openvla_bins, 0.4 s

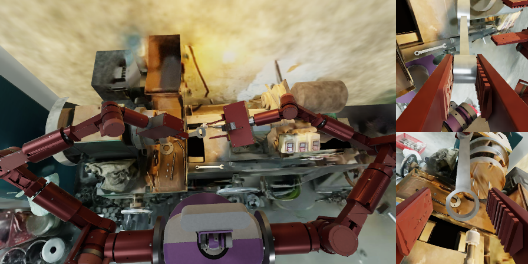R 53 -5 874, -88 21 42, -24 -97 -2, 47. L -57 16 846, 68 28 68, 73 -18 -66, 16. Camera 1105, -1 -38 -92

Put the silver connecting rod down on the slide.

113 132 133 125 127 129 131 128 128 128 128 128 128 0
